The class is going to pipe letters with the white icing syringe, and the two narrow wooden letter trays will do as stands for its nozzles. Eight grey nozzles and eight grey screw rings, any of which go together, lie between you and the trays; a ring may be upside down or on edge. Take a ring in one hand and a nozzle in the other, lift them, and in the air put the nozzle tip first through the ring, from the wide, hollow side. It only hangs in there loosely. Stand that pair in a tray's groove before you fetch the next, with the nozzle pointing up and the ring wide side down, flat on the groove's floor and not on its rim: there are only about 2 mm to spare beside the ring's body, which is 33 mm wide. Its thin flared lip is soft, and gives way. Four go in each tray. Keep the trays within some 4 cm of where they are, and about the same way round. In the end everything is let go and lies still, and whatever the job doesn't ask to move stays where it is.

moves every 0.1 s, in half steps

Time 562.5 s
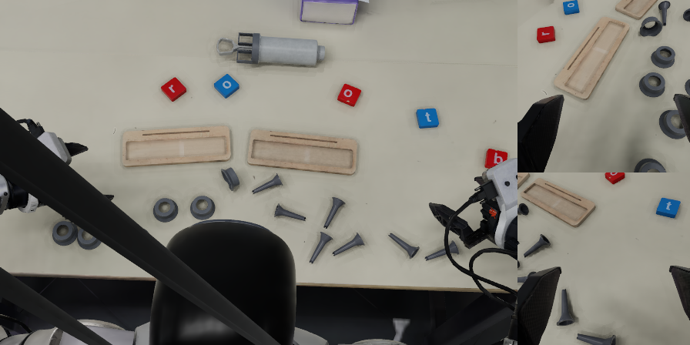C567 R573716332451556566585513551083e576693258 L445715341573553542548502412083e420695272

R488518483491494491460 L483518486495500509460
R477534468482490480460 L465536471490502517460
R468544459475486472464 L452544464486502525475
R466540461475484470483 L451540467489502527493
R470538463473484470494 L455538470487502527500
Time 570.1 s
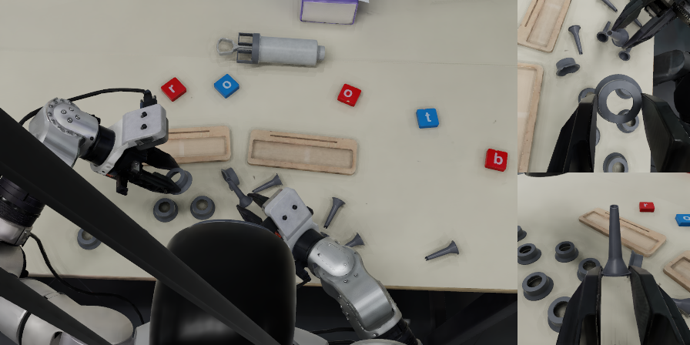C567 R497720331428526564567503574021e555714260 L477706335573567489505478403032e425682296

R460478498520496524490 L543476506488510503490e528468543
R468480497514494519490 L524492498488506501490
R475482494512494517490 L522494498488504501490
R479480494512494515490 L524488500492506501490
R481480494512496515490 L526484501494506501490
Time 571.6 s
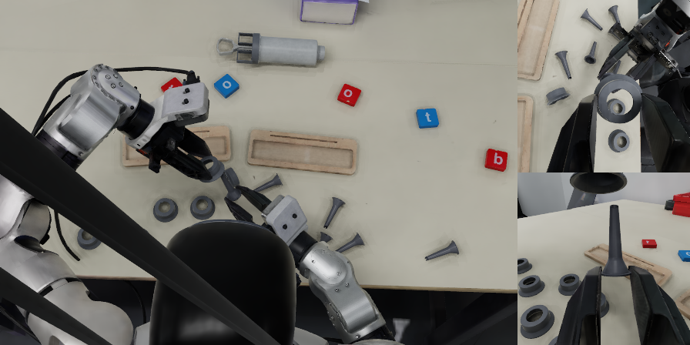C567 R494716332425503566566502575021e551716258 L487702336569568476498468405032e433674306

R485488491501496506490 L506492499
R487490493500496504490 L504494500
R491492495 L502496500
R496496496
R498496498
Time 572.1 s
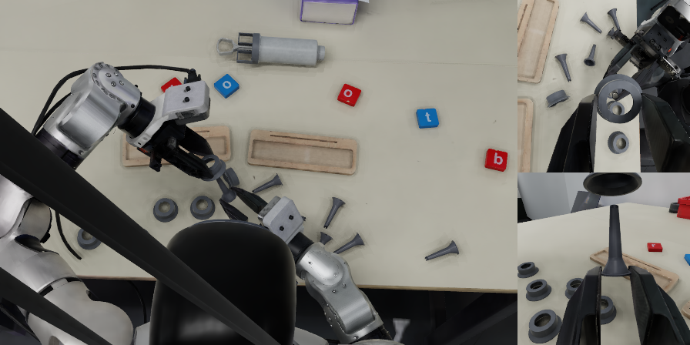C567 R492715331423501564564503577021e550716258 L488701336570567476498468405032e433674307

hold
hold
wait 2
R498492502
R494486503
R489468509
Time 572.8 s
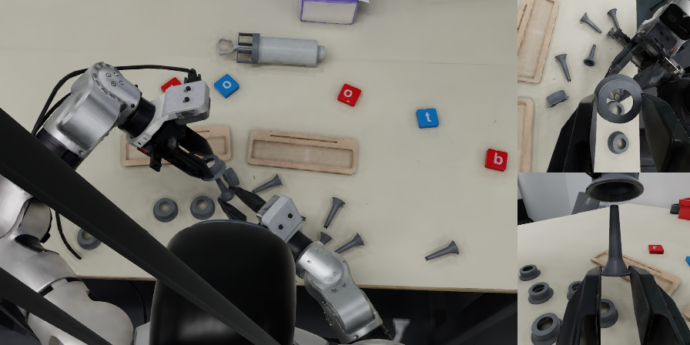C567 R491713331423501564564503577021e550716259 L488701336570567476498468405032e433674307

R483454514
R481448516
R484450518
R491470513
R499488508
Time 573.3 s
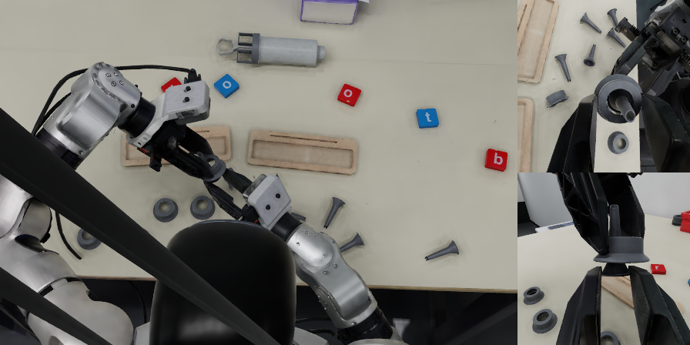C567 R487703334423500563563503577021e548717265 L488701336570567476498468405032e433674307

R504500504
R504498504
R505498506
R505500506
R502500504
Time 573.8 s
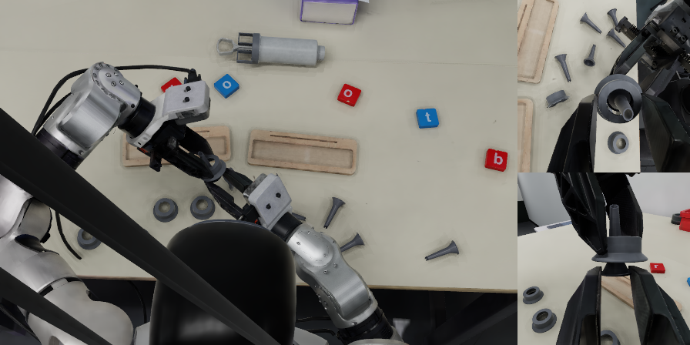C567 R487703334423501564564503577021e548717265 L488701336570567476498468405032e433674307

hold
hold
L500500500500502500514
L500500500500502500509
L500500500502500502505
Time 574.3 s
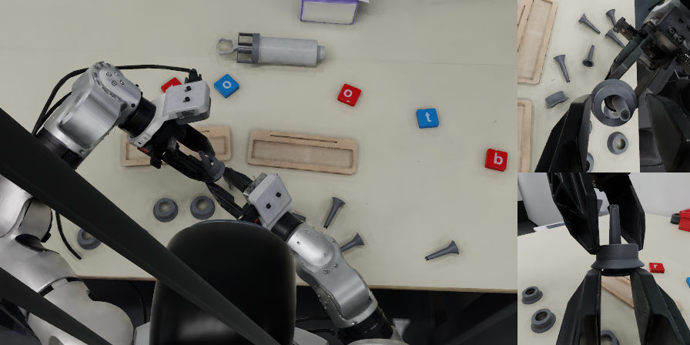C567 R487703334423501564564503577021e548717265 L488701336570567475497468405041e433674307

hold
hold
hold
L493484507
L489470509
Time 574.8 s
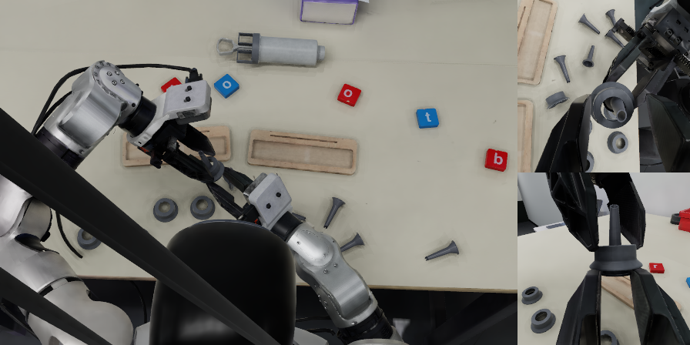C567 R487703334423501564564503577021e548717265 L488699336570567475496469405041e433673307

L489476507
L492494503
L496504500
L498504502
L498504502
